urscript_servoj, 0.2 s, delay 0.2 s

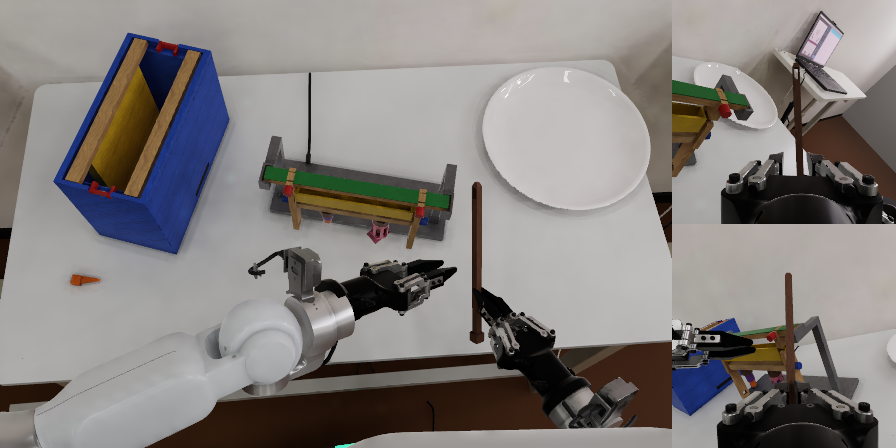R joints -102 68 39 118 38 -9 -23, 388 -187 194, 85 47 -23, 38 -86 -34, 10. L joints 27 -49 38 -116 -87 15 -14, 410 -129 241, 39 -85 -36, -59 -53 61, 28. Camera 108 26 1081, 40 -1 -91, -2 -100 0
servoj([-1.7737, 1.1782, 0.6859, 2.0601, 0.6692, -0.1563, -0.3941]) # right
rq_move(227) # right
servoj([0.4763, -0.8612, 0.6627, -2.0293, -1.5108, 0.2700, -0.2397]) # left
rq_move(175) # left

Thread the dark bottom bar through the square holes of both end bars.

servoj([-1.7651, 1.2028, 0.6679, 2.0645, 0.6675, -0.1385, -0.3875]) # right
rq_move(255) # right
servoj([0.4710, -0.8679, 0.6579, -2.0262, -1.5343, 0.2824, -0.2370]) # left
rq_move(178) # left
